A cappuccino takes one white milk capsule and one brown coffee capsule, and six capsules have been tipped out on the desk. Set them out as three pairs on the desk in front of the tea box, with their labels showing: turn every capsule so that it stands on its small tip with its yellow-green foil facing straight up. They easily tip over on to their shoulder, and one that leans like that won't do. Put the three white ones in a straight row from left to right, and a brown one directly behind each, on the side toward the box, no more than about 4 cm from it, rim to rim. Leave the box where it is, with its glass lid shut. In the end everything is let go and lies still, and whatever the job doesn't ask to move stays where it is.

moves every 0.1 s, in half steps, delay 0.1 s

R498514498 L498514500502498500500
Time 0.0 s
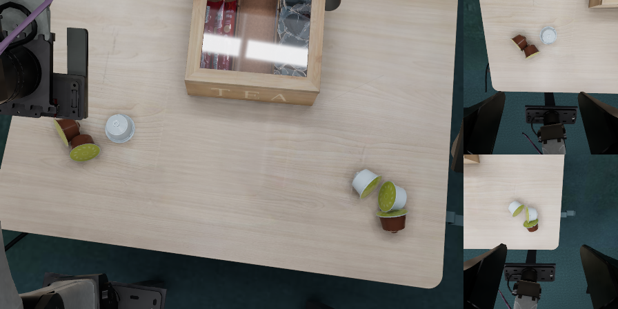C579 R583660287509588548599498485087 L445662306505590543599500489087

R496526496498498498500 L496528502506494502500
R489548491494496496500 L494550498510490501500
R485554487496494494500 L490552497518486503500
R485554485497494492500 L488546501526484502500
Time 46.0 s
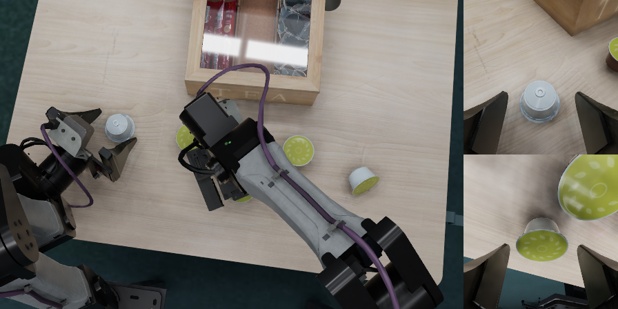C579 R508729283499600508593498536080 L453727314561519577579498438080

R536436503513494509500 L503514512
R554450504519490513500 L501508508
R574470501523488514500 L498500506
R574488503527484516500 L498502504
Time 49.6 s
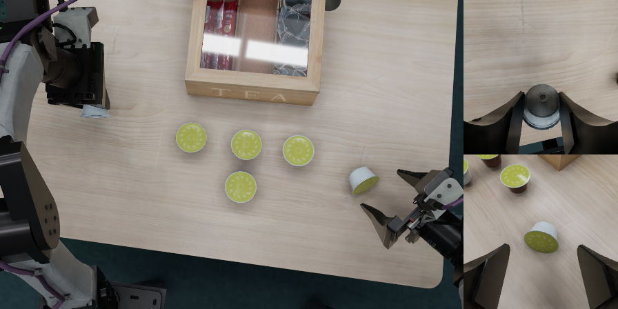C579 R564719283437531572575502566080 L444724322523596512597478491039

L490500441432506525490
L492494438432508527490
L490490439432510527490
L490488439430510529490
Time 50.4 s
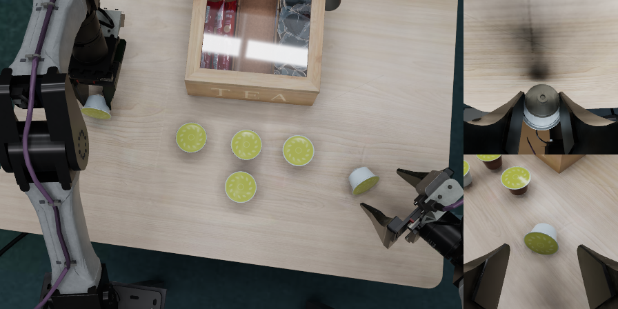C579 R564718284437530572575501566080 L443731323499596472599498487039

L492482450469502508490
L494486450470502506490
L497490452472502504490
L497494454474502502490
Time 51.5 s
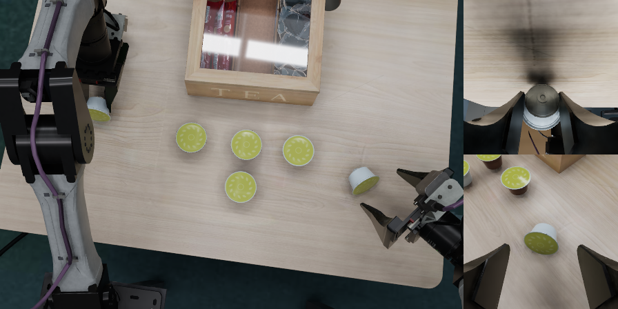C579 R564718284437530572575501566080 L443732322495594467599501486039

L499488458476500500490
L499488464480500499490
L500488474486500499490
L499488484492500501490
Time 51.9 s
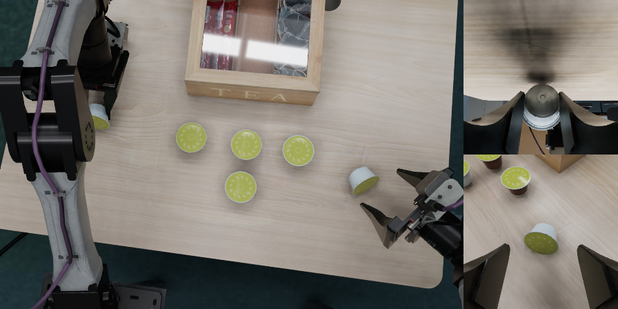C579 R564718284437530572575501566080 L442732318494591460599500486039

L499492492
L500496496
hold
hold
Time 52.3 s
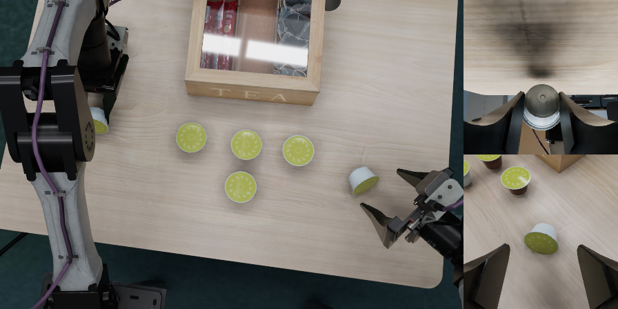C579 R564718284437530572575501566080 L442731316494590457599500486039

hold
R500500502496506498500 L500504502
R498502504492512497500 L498510502
R498500506485524491500 L498510502
R501494512483532487500 L498508504
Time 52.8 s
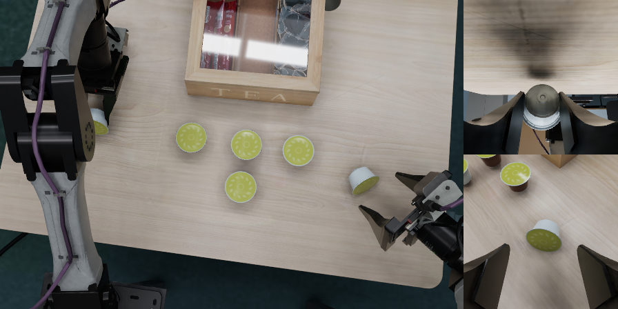C579 R563720282439533573577503563080 L442731316494589456599500486039

R503490516483536485500 L499508508
R507492516481540487500 L499506510
R507494516483536491500 L499506510
R505494516487530493500 L499506510
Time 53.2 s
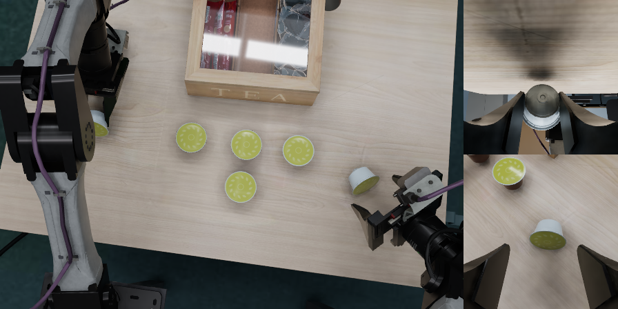C579 R561720282451543576585501553080 L442732315494589455599500486039

R510504523496524494500 L499508510504500500535
R512512531504518494500 L499508510504500500535
R511522535508514495500 L501508510504500500529
R509522537510510495500 L501506510
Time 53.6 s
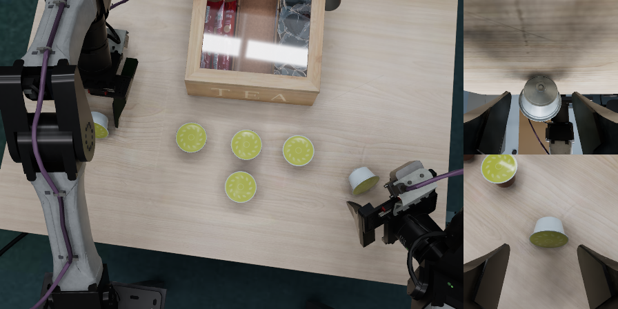C579 R561723283459549577589503546080 L442732315494589456599500486073

R507516540512506495500 L499510514512500499505
R507508542516506493500 L499512520518500499505
R505504538516504495500 L499508520534500496500
R500508532512504495500 L500494526548500493500
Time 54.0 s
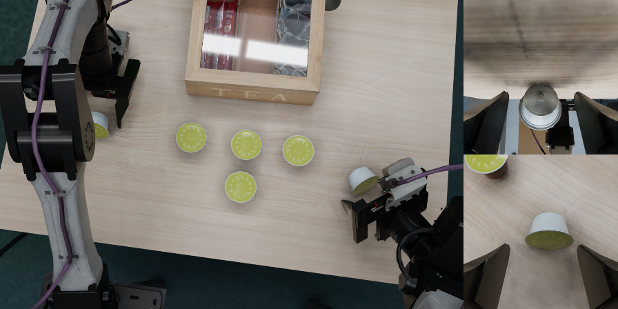C579 R560731284460551576590505544080 L442735315494590457599500486078

R504498528512504497500 L502476532562500492500
R506488528514504495500 L503470546571502489500
R506486522510504497500 L503472548573502489500
R505486518508504497500 L503476548571502487500
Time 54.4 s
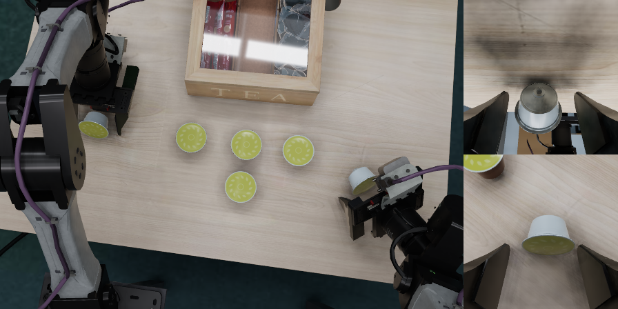C579 R560733286460550577590503544080 L442734313494597476599502486078

R503486518508502497500 L504478550571504485500
R503486518508502497500 L504478554573504485500
R503486516508502497460 L504474556575504485500
R503490512506502500460 L506470560577506486500
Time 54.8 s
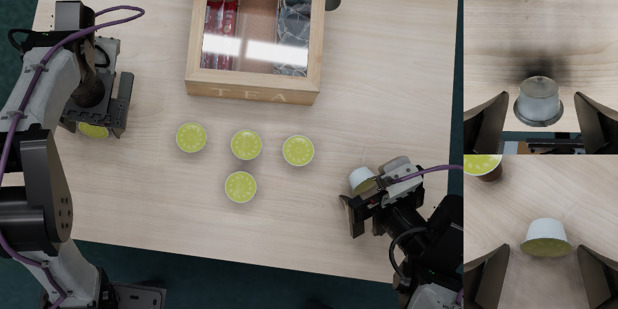C579 R560732287461549578590502544073 L442733312498600501599502486078

R503492508504502500460 L507466564579506486500
R500496504502500500463 L507462566579506486500
R498490500498500500464 L505460566579506486500
R496482496494502500464 L503456570581508488500
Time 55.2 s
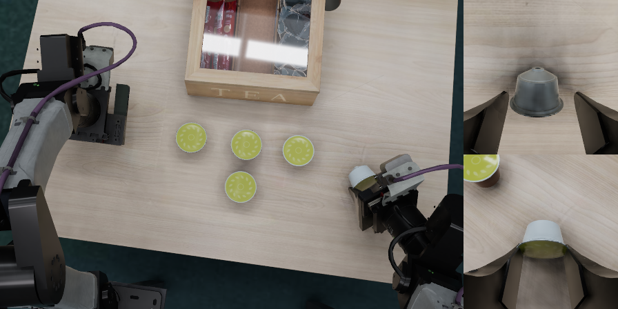C579 R560731288462548579590501543047 L442733310503597526599501487078

R492474495484510501490 L505452570583508488500
R490468495474520504490 L505446572584508490500
R487472491464528505490 L505444568585508490500
R487486483454536507490 L503446564585508490500
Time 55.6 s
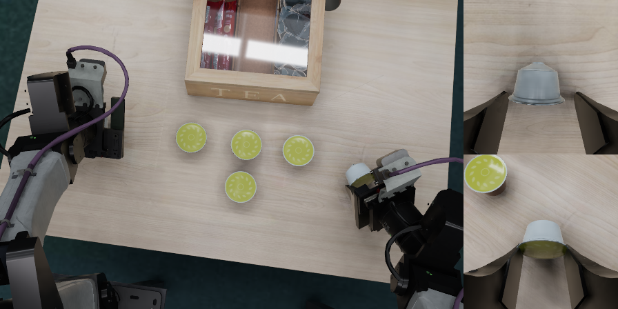C579 R558727288464551578591502540047 L442734310506586550599500488078

R486500473448542508490 L504450556582510490500
R488504471446546506490 L504454550578510492500
R486502471448546504490 L507460542566510493500
R484498475450546504490 L508464533554508494500
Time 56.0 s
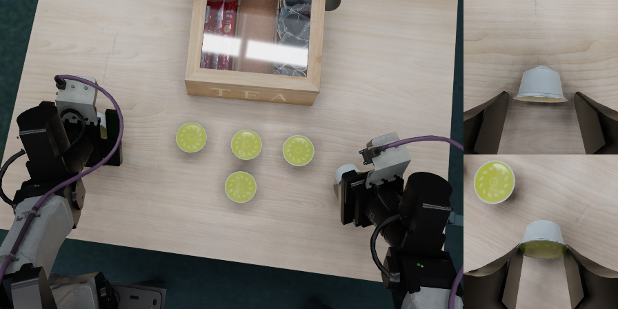C579 R553725287473565571596512526047 L442733313509567574599500487078

R480500475448546504490 L508470526542508495500
R478504473448544502490 L506476522534506496500
R476504472448544502490 L505476520526506496500
R476500470448544502490 L505476518520506497500
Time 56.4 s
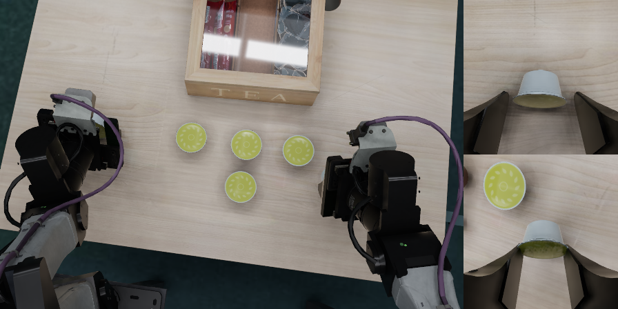C579 R546724285481579558598519507047 L442732314511555583599500486078

R476498470448542500490 L505478516516504497500
R476498468448542500490 L505478516514504497500
R475498466448540500490 L505478516514504497500
R477498464448540500490 L505478514512504499500
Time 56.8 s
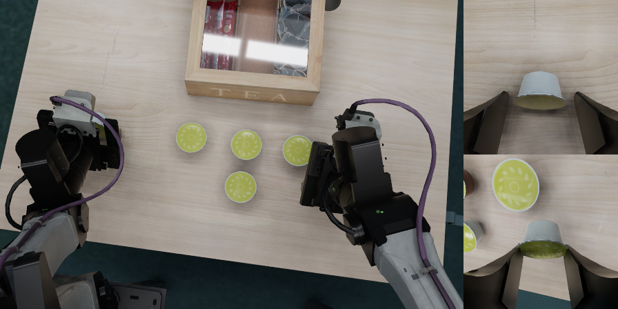C579 R539724284487590542597520486047 L442732314512553584599500486078

R479496463448538498490 L505478514512504499500
R479496463448536498490 L503478514512504499500
R483498463446536498490 L501480514510502499500
R485500461446536498490 L499482512508502501500
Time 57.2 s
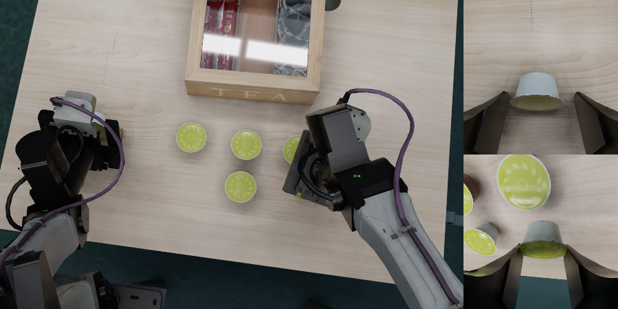C579 R533724284491596525593518467047 L443731314514551585599499485078

R487502459444534500490 L499486510506500502500
R487502455442534502490 L497488508
R491502459444530504490 L496490506
R495500460446530504490 L496492506
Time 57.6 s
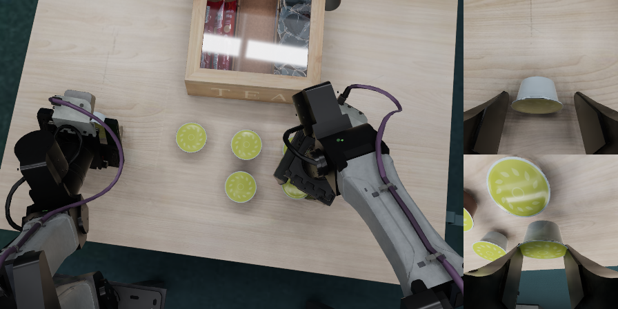C579 R530726283493599508586510450047 L443730315514550586599499484078

R499500464454524503490 L496492506
R506498468462518503490 L498494504
R508498467470512502490 L498494504
R508500467476508502490 L498494504
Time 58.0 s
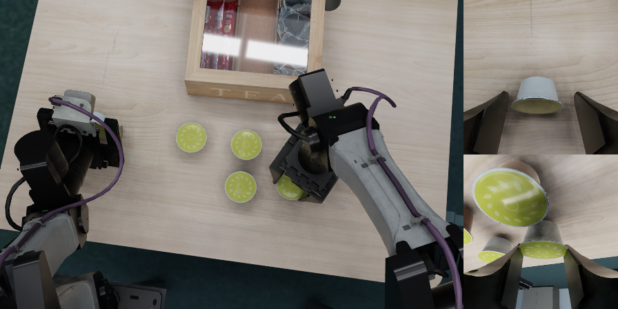C579 R528728283492600495580504441047 L443730315514550586599499484078

R508502467478506500490 L498494504
R510506467480504499490 L498494504
R510504467480504499490 L498496504
R510502469480504499490 L498498504
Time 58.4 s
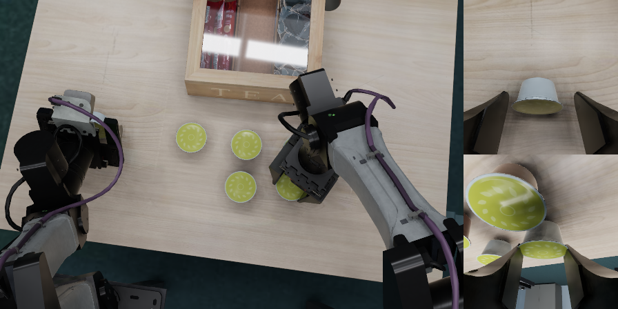C579 R528729283492599493579503439047 L443730315514549586599500484078

R510500469482504499490 L498498504
R510500469482504501490 L498498502
R510498469482502501490 L498498502
R510498469482502501490
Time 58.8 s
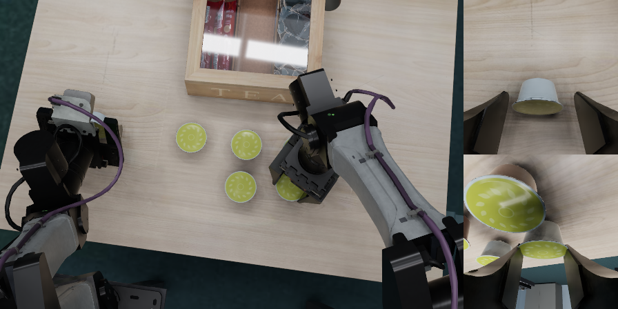C579 R528730283491599493579502439047 L443730315514549586599500484078

R510498469482502499490
R508498469484500499490
R506496473488500499490
R505496484492500499490
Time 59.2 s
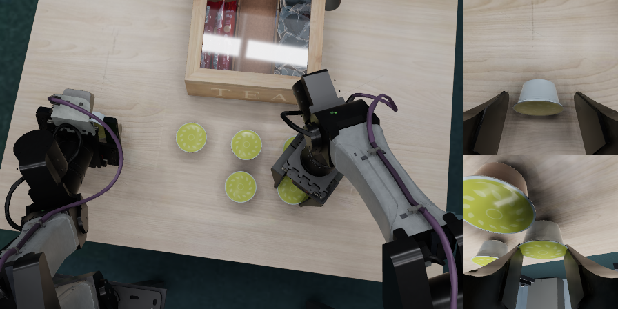C579 R529730281491599488578500438047 L443729316514549586599500484078

R503498490
R502498494
R500500500
hold
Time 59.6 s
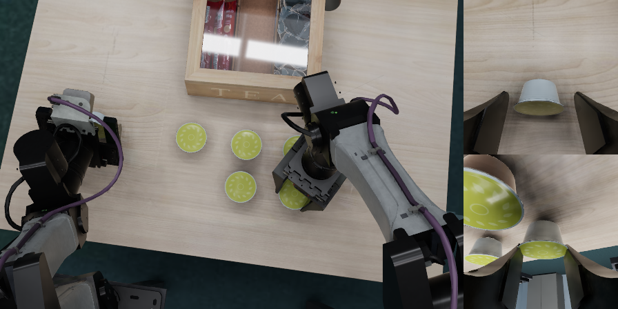C579 R529729279491598485578498438047 L443729316513549586599500485078

hold
hold
R500504502502498500531 L495502492
R500506502502498500531 L493502486500502498500
R500506502502498500527 L495504486
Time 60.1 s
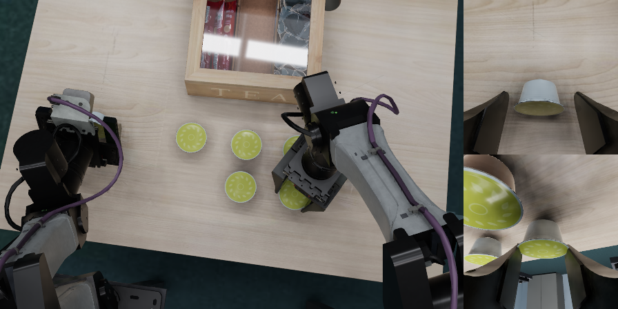C579 R529729279491598485578497438063 L442729316513548587599500485078

R500506502 L501510486498504498500
R500492500500500500500 L511514485496508498500
R500478500 L511514485496508498500
R510456499 L511516485496508498500
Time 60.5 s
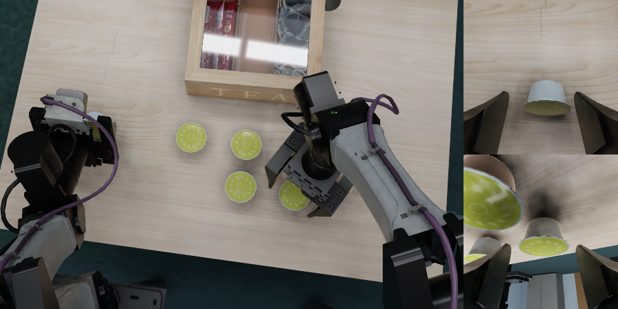C579 R530729278491598484578497438077 L440728316511547588599501487078

R518434503502498500500 L511516485496508498500
R543438509510488499500 L509516485494506498500
R563448508518478501500 L507516485494504498500
R578462502524468498500 L505514488494502498460
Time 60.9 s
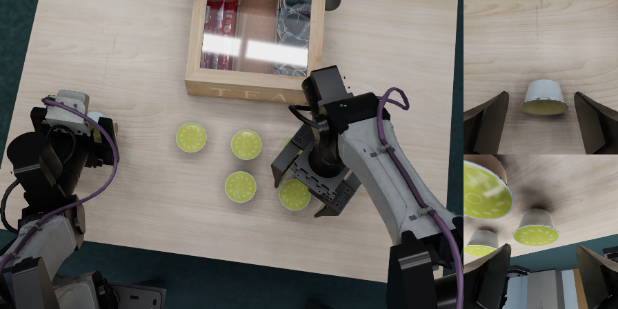C579 R533725278491598483579496438077 L441728316514547587599500484078

R584472500528462496500 L503512490496500498460
R590482494528458492500 L501510492496500498460
R594488497529456490500 L502508494496500500460
R597488505531456490500 L502494494496500498460
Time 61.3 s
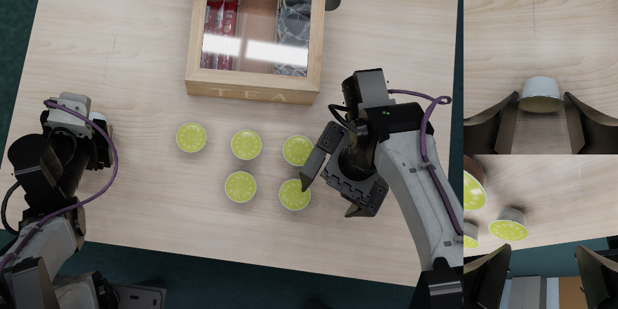C579 R544721277491599489586502449077 L442729315515547587599500483053

R599486509533456492500 L501482492494498498460
R597480511535456491500 L515470483486494497490
R595476509535456489500 L527462478480490497490
R591466512535456489500 L534470474468482498490
